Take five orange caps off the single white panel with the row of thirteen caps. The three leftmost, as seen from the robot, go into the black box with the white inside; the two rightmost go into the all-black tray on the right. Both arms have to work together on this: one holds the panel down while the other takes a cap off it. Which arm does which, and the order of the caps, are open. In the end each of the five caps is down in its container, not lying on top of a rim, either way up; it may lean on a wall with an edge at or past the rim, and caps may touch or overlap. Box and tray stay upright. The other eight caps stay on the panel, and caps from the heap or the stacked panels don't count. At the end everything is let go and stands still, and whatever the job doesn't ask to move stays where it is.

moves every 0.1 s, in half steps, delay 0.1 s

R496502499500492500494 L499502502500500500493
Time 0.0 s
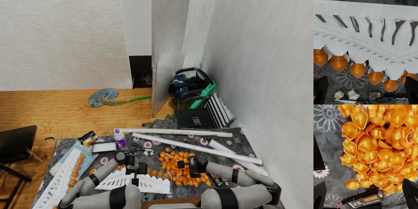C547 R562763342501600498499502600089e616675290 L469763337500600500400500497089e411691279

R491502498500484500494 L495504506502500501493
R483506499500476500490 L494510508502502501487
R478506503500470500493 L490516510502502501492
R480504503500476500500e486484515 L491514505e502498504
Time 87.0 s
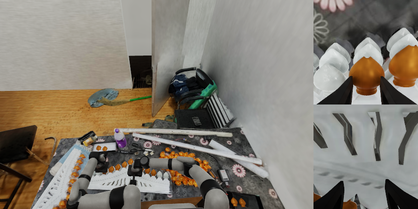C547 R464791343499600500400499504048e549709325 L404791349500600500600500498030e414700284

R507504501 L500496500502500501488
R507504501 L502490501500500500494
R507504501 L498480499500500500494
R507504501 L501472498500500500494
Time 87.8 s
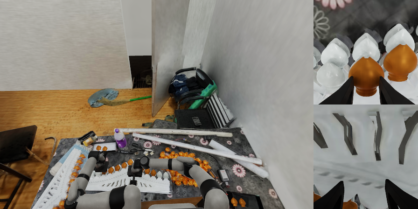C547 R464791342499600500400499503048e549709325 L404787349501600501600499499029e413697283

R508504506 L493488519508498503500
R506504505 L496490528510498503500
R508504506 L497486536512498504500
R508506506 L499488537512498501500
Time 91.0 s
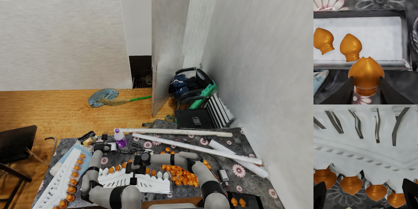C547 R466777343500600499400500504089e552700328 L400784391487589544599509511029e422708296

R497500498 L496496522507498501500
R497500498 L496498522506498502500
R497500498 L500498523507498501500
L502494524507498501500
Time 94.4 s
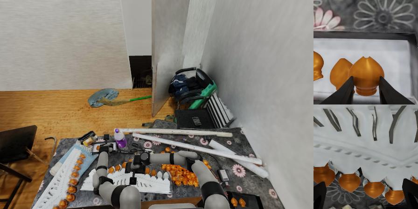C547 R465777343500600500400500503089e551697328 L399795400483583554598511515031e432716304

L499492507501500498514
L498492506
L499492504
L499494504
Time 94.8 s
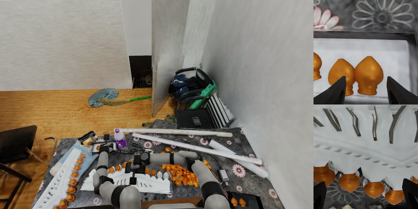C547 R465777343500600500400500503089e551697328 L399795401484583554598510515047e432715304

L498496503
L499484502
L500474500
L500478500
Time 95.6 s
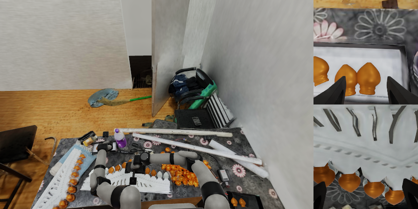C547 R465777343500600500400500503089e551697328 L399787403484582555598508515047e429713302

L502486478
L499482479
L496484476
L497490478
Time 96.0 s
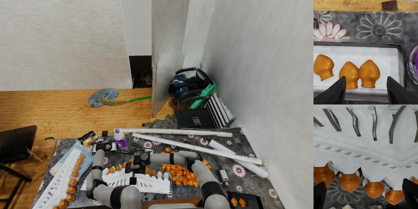C547 R465777343500600500400500503089e551697328 L399782400484582556598508515047e425712299

L500492474498498503540e485512473
L500492470499498502540e483514467
L501496466497500500529
L495496464494498501510
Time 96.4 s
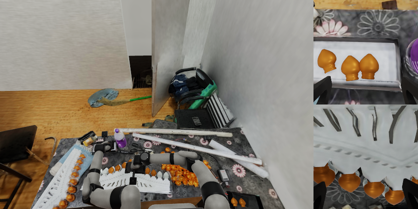C547 R465777343500600500400500503089e551697328 L400779397484582556599509515084e422713293

L495492471
L497496480
L498502483
L499504482e498516483
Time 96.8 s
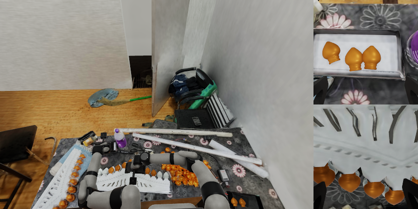C547 R465777343500600500400500503089e551697328 L400777393484582555598509515089e419712289

L499502484e498518483
L499506484
L503508482
L502508481
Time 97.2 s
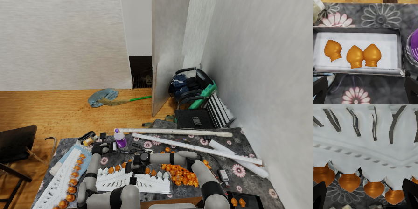C547 R465777343500600500400500503089e551697328 L400776391484582555598509516089e419714287

L499502489
L498502493
L499504494e502514494
L499504494e502514494
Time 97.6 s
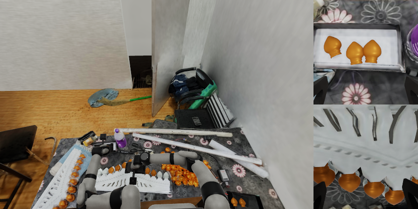C547 R465777343500600500400500503089e551697328 L399776389484582554598509516089e418714286

L502508497
L505508496
L502504497
hold
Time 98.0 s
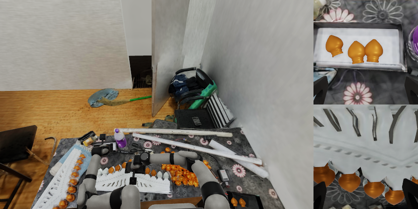C547 R465777343500600500400500503089e551697328 L399776389483583554598509516089e419715286

hold
hold
hold
hold
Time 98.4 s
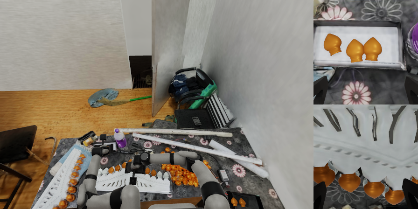C547 R465777343500600500400500503089e551697328 L400776389484583554598509516089e419715286

hold
hold
hold
hold
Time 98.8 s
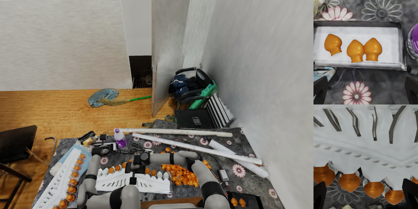C547 R465777343500600500400500503089e551697328 L400776389483583554598510516089e419715285

hold
hold
hold
hold
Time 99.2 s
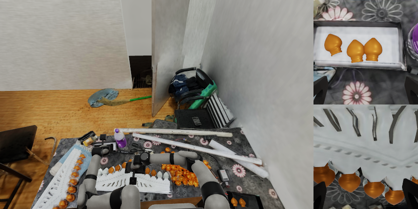C547 R465777343500600500400500503089e551697328 L399776389483583554598510516089e419715285

hold
hold
hold
hold
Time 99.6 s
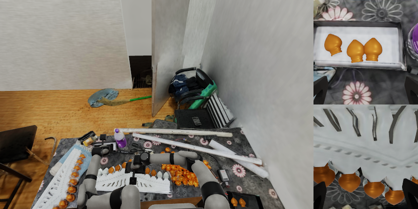C547 R465777343500600500400500503089e551697328 L400776389483583554598510516089e419715285

done
